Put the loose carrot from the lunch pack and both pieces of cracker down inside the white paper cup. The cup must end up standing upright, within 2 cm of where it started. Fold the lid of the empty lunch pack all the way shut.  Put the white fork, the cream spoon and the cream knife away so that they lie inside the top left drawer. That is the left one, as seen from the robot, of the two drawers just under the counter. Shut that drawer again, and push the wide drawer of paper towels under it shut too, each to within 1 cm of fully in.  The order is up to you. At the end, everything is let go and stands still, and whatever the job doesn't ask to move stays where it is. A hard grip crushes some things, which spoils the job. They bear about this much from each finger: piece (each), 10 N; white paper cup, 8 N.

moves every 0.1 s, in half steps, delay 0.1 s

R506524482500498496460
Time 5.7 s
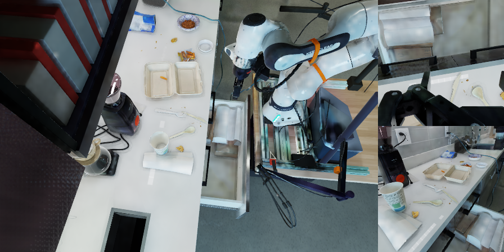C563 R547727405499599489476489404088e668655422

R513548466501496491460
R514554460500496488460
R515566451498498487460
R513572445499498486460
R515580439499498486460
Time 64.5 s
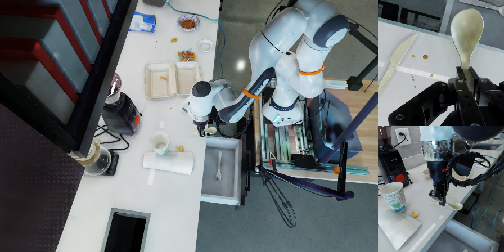C563 R511772377502600499510499401010e599639417

R572488480502530504490
R568488470504536505490
R561488466504542505490
R559490458502550504490
R557490450502552504490
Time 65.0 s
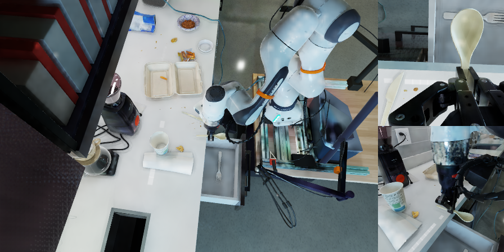C563 R522772371502600499490499401010e605638420

R552492447502554504490
R548492445502554504490
R542494448502556501490
R539494453502556501490
R537516452502548501490
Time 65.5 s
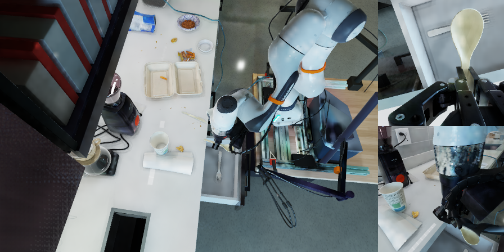C563 R531772360500600500456500410010e607638418

R538538451500542500490
R529568462500528500490
R520590477501518498490
R511604490501510498490
R505580496501508498490
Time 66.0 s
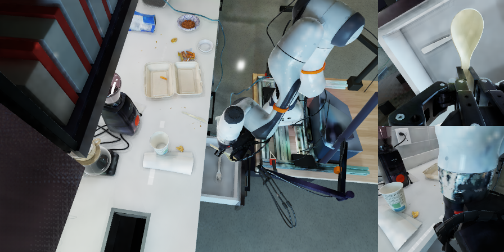C563 R535781354499600499443499418010e603639413

R503580495503506499490
R500582496
R500592496
R499574497
R498580499
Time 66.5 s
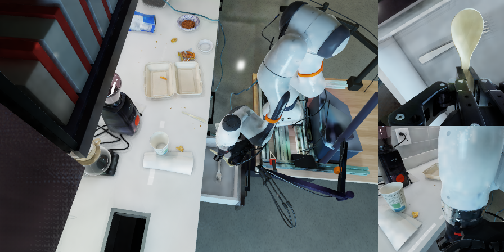C563 R536796354500600499441499419010e592643405

R497584498
R493592496
R490574497
R489576496
R488572493
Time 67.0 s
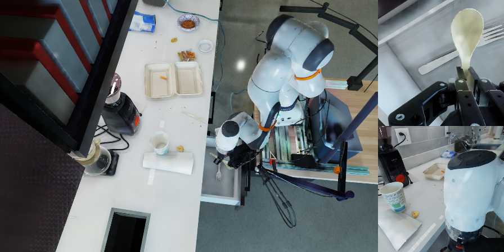C563 R537810355501600499441499419010e582650397

R489570491
R491566492
R491558492
R490548494
R490534494
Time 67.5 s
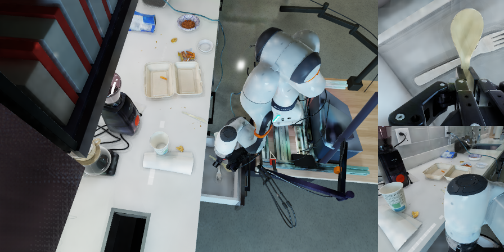C563 R537820355501600499441499419010e575656391

R489528496
R490524494
R491524495
R493526496
R492526498
